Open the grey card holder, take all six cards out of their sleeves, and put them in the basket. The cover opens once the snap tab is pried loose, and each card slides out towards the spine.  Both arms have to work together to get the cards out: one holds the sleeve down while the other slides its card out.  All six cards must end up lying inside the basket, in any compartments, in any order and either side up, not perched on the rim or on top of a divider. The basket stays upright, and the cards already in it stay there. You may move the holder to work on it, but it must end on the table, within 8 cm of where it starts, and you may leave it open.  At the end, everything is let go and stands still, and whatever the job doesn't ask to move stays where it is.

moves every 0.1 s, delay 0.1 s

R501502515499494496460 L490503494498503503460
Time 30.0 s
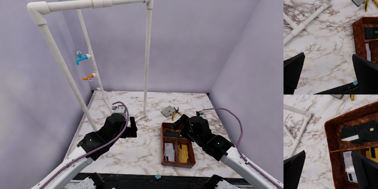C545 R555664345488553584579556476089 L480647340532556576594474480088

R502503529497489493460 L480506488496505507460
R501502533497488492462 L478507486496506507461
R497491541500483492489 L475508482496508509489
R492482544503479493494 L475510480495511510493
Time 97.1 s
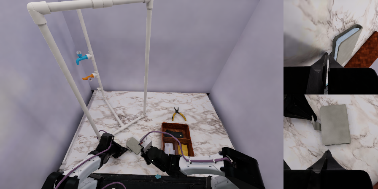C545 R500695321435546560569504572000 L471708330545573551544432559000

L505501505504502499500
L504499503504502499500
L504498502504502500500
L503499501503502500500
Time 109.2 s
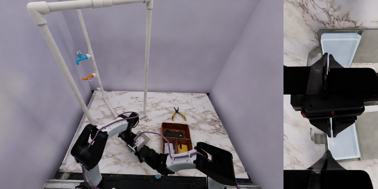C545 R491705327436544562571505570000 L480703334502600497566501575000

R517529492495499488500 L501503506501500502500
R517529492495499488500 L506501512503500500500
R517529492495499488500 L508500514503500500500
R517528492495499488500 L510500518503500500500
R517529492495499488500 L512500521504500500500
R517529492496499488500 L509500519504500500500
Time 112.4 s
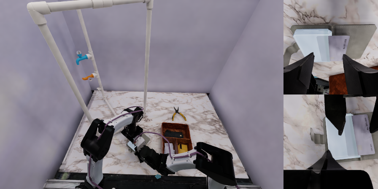C545 R491705327435544562571505570000 L488701343504600495566501575059

R517529492495499487500 L506496508498499505500
R517528492495499487500 L504494506499499504500
R517528492495499487500 L502493505500499503500
R517529492495499487500 L500491503501499503500
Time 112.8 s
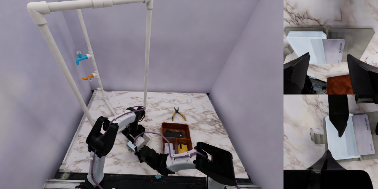C545 R491705327435544562571505570000 L490703344501600491566506575068

R517529492495499487500 L500490504502499503500
R517529492495499487500 L501490504502499502500
R517529492495499487500 L501490505502500502500
R517529492495499487500 L501491504
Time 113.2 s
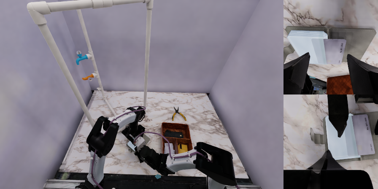C545 R491705327435544562571505570000 L490703344501600491565506575068

R517529492495499487500 L500494502
R517529492495499487500 L499498500
R517529492495499487500
R517528492495499487500
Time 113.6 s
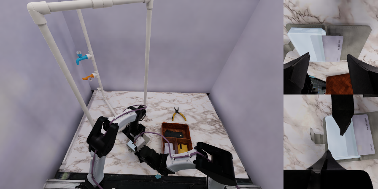C545 R491705327435544562571505570000 L490701345499600492565507575068

R517529492495499487500
R517529492495499487500
R517529492495499487500
R517529492495499487500 L500501501
R517529492495499487500 L500503501
R517529492495499487500 L500505501
R517529492495499487500 L500507500
R517529492495499487500 L500509500
R517529492495499487500 L499511500
R517529492495499487500 L499511498
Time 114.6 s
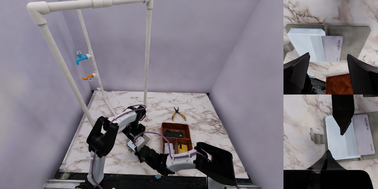C545 R491705327435544562571505570000 L490701345499600493565506575068

R517529492495499487500 L498511497
R517528492495499487500 L497511496
R517529492495499487500 L497511495
R517529492495499487500 L496511495
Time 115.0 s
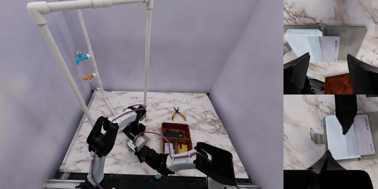C545 R491705327435544562571505570000 L490701346500600494565504575068

R517528492495499487500 L497509495
R517529492495499487500 L498506497
R517529492495499487500 L500502499
R517529492495499487500 L500500500
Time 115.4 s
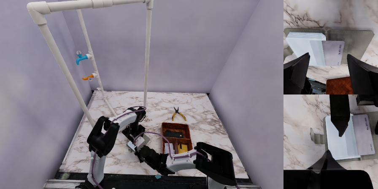C545 R491705327435544562571505570000 L490704345499600493565506575068

R517528492495499487500
R517529492495499487500
R517529492495499487500 L500500500
R517529492495499487500
R517529492495499487500
R517529492495499487500
R517529492495499487500
R517528492495499487500
R517529492495499487500
R517529492495499487500
R517529492495499487500
R517529492495499487500
R517529492495499487500 L500501500
R517529492495499487500
R517529492495499487500
R517529492495499487500
R517529492495499487500
R517529492495499487500
R517529492495499487500
R517529492495499487500
R517529492495499487500
R517529492495499487500
R517529492495499487500 L500500499500500500480
R517529492495499487500 L500500499500500500480
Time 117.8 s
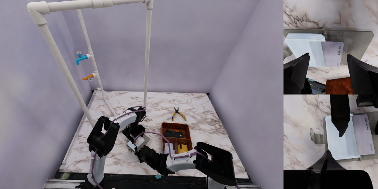C545 R491705327435544562571505570000 L490704345499600493565506575066

R517529492495499487500 L500500500500500500485
R517529492495499487500 L500500500500500500495
R517529492495499487500 L500500500500499500495
R517528492495499487500 L500500500500500500495
R517529492495499487500 L503498505502500499505
R517528492495499487500 L506496508503500499500
R517529492495499487500 L507496511504500498500
R517529492495499487500 L509495513504500498500
R517529492495499487500 L511495515504500498500
R517529492495499487500 L511495515504500498500
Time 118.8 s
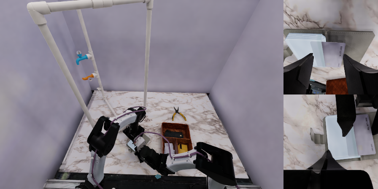C545 R491705327435544562571505570000 L490704345499600492565506575053

R517529492495499487500 L512495516504500498500
R517529492495499487500 L512495516504500498500
R517529492495499487500 L513495517505500498500
R517529492495499487500 L511495515505500498500
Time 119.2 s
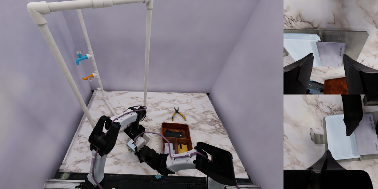C545 R491705327435544562571505570000 L491704347500600493565505575053

R517529492495499487500 L509495512504500498500
R517529492495499487500 L508495511504500498500
R517529492495499487500 L508495511504500498500
R517529492495499487500 L508495511504500498500
R517529491495499487500 L508495511504500498500
R517529492495499487500 L508495510504500499500
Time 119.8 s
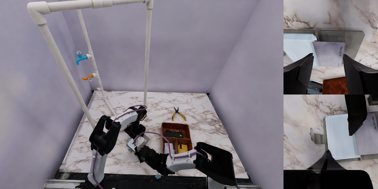C545 R491705327435544562571505570000 L492704348500600494566504575053

R517529492495499487500 L506496507
R517529492495499487500 L502497503
R517529492495499487500
R517529492495499487500 L497499499
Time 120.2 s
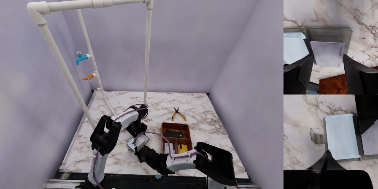C545 R491705327435544562571505570000 L495703351503600498566500575053

R517529492495499487500 L497499499
R517529492495499487500 L497500499
R517529492495499487500 L497499499
R517529492495499487500 L498499499
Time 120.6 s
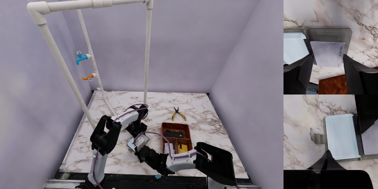C545 R491705327435544562571505570000 L495703351502600498566500575053

R517529492495499487500 L498499498
R517529492495499487500 L498499498
R517529492495499487500 L499499499
R517529492495499487500
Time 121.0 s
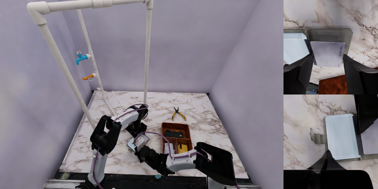C545 R491705327435544562571505570000 L494703351502600498566500575053

R517529492495499487500
R517529492495499487500
R517529492495499487500
R517528492495499487500
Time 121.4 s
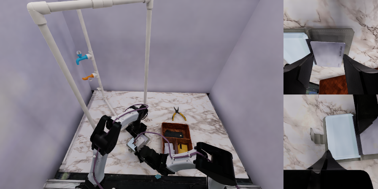C545 R491705327435544562571505570000 L494703350501600497566501575053

R517529492495499487500 L499492499
R517529492495499487500 L498485498501500499500
R517529492495499487500 L490466503
R517529492495499487500 L484448509
R517529492495499487500 L491441512505505497500
R517529492495499487500 L497444510508510495500
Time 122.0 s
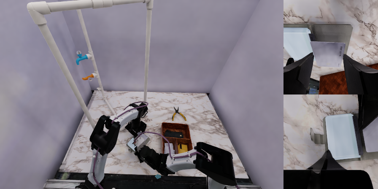C545 R491705327435544562571505570000 L493697352501600497565501576053

R517529492495499487500 L511461501509517495500
R517529492495499487500 L522474497510522495500
R517529492495499487500 L532481499513526493500
R517529492495499487500 L538481502515527492500
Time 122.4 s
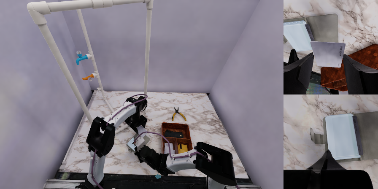C545 R491705327435544562571505570000 L495686355505600504573493568053

R517529492495499487500 L540478507518527490500
R517529492495499487500 L542475511520527488500
R517529492495499487500 L547474514521527487500
R517529492495499487500 L553473515521527486500
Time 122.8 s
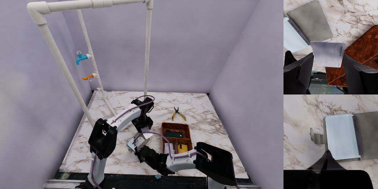C545 R491705327435544562571505570000 L504685354512599511586484548053

R517529492495499487500 L543476514517520488500
R517529492495499487500 L545480513515518489500
R517529492495499487500 L547487512513517490500
R517529492495499487500 L554490512513518490500
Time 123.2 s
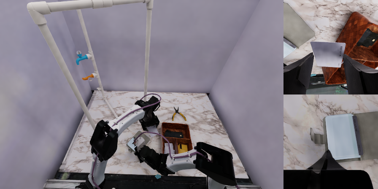C545 R491705327435544562571505570000 L515680357522595521591472530053

R517529492495499487500 L546496510510515492500
R517529492495499487500 L546499509509515493500
R517529492495499487500 L547498510509515492500
R517529492495499487500 L555495513511516491500
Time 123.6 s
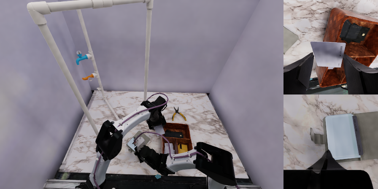C545 R491705327435544562571505570000 L527679359529592525593467517053

R517529492495499487500 L547495509510514492500
R517529492495499487500 L548496507510515492500
R517528492495499487500 L548496507510516492500
R517529492495499487500 L556494511511517491500
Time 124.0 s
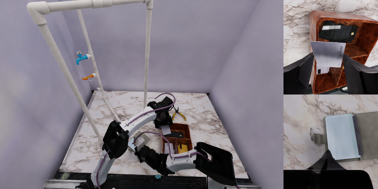C545 R491705327435544562571505570000 L538679361535590528593463504053

R517529492495499487500 L547495509509514491500
R517529492495499487500 L544506506508514492500
R517529492495499487500 L539516504507513493500
R517529492495499487500 L534513506507511493500
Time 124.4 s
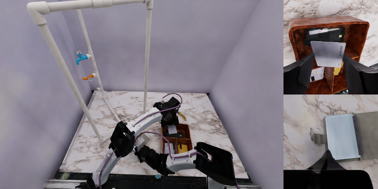C545 R491705327435544562571505570000 L549680362541587529591459493053

R517529492495499487500 L529518505506509493500
R517529492495499487500 L523518504505507493500
R517529492495499487500 L519518504505506493500
R517529491495499487500 L515523502504505495500
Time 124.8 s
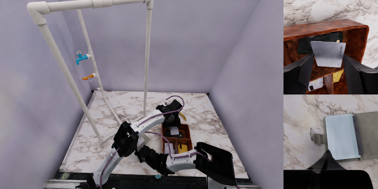C545 R491705327435544562571505570000 L554685364544585530590458488053

R517529492495499487500 L513518500503505495500
R517529492495499487500 L513515500503505495500
R517529492495499487500 L513514500503505495500
R517529492495499487500 L512514500503505496500
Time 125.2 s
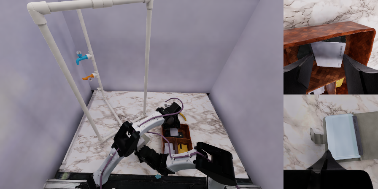C545 R491705327435544562571505570000 L555690364544584530590457487053

R517529491495499487500 L511515499502505496500
R517529492495499487500 L511515499502505496500
R517529492495499487500 L510517499502505497500
R517529492495499487500 L510517499502505497500
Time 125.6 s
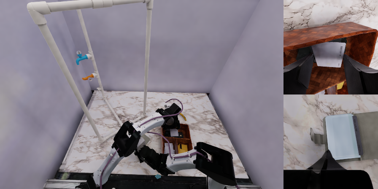C545 R491705327435544562571505570000 L555692364545584530589457487053

R517529492495499487500 L509515499502505497500
R517529492495499487500 L509513499502504497500
R517528492495499487500 L509511499502504497500
R517529492495499487500 L509510498502504497500
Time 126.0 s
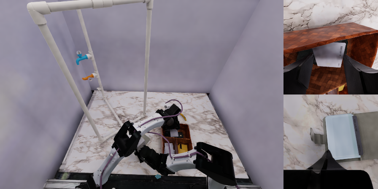C545 R491705327435544562571505570000 L555694364545584531589457486053

R517529492495499487500 L509510499502504497500
R517528492495499487500 L509509498502504497500
R517528492495499487500 L508507499501504497500
R517529492495499487500 L507503499501504497500
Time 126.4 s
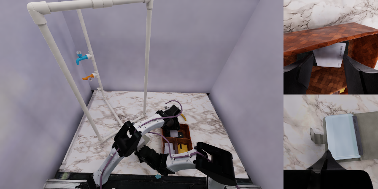C545 R491705327435544562571505570000 L556696364546583530589456485053

R517529492495499487500 L506500500501503498500
R517529492495499487500 L503499500
R517529492495499487500
R517529492495499487500
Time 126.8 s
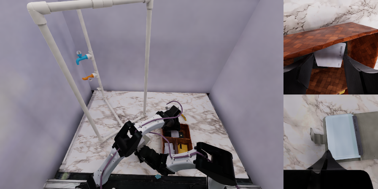C545 R491705327435544562571505570000 L558696364549582530587454482053

R517529492495499487500
R517529492495499487500
R517529492495499487500 L499500500500499500514
R517529492495499487500 L499500500500499500509
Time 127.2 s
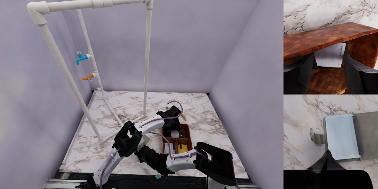C545 R491705327435544562571505570000 L558696364549582530587454482053

R517529492495499487500 L499500500500499500507
R517529492495499487500
R517529492495499487500
R517529491495499487500
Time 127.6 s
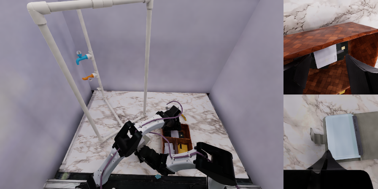C545 R491705327435544562571505570000 L558696364549582530587454482062

R517529492495499487500
R517529492495499487500
R517529492495499487500 L500498501
R517529492495499487500 L493482498
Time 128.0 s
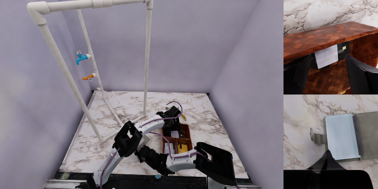C545 R491705327435544562571505570000 L557697364549582529587455482062

R517529492495499487500 L485467494
R517528492495499487500 L475454492499499500460
R517529492495499487500 L467438492500498499460
R517529492495499487500 L459438496499496499460
R517529492495499487500 L451449499497493500476
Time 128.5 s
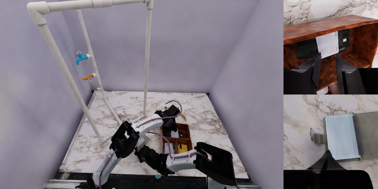C545 R491705327435544562571505570000 L553690361548583529588456483022

R517529492495499487500 L444466501494492503480
R517529492495499487500 L455483500494493504493
R517529492495499487500 L455489495491491505500
R517529492495499487500 L455488491489488505500
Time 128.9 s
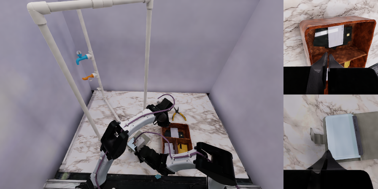C545 R491705327435544562571505570000 L540681363545584531589456490000

R517529492495499487500 L460486491490489503500
R517529492495499487500 L458484492489485503500
R517529492495499487500 L456486492488481504500
R517529492495499487500 L453490488486478506500
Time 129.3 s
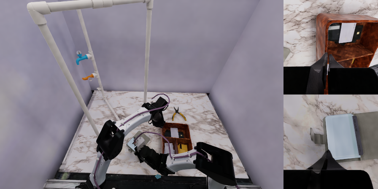C545 R491705327435544562571505570000 L531680362538588528592460503000

R517529492495499487500 L450493487484476508500
R517529492495499487500 L449495486484475508500
R517529492495499487500 L449496487484474509500
R517529492495499487500 L450498487484474509500
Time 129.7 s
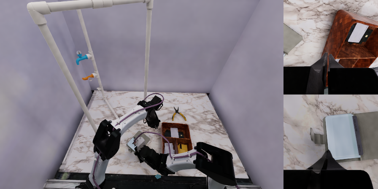C545 R491705327435544562571505570000 L520681359528594522591467526000

R517529492495499487500 L452500487484474510500
R517529492495499487500 L454501487484474510500
R517529492495499487500 L454503486483474511500
R517529492495499487500 L454504485483474511500
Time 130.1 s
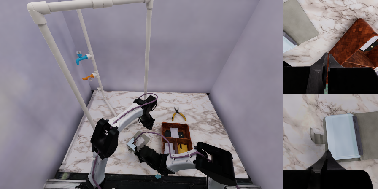C545 R491705327435544562571505570000 L510682357518597514584478549000

R517529492495499487500 L454506485482474511500
R517529491495499487500 L458514483484477511500
R517529492495499487500 L461523480484480510500
R517529492495499487500 L469530477488486509500
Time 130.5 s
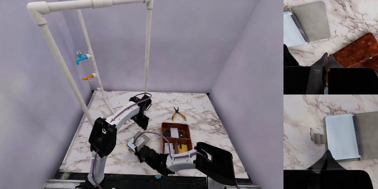C545 R491705327435544562571505570000 L500685355509599505573490568000

R517529492495499487500 L477528480492491506500
R517529492495499487500 L484521486496494504500
R517529492495499487500 L489512494500496501500
R517529492495499487500 L492504499502497500500
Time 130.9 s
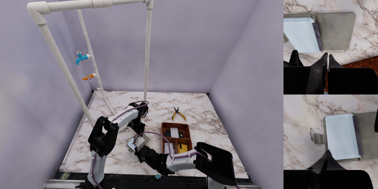C545 R491705327435544562571505570000 L494696348502600494568503574000

R517529492495499487500 L493501500502497500500
R517529492495499487500 L493499501502498500500
R517529492495499487500 L493498500502498501500
R517529492495499487500 L492499500
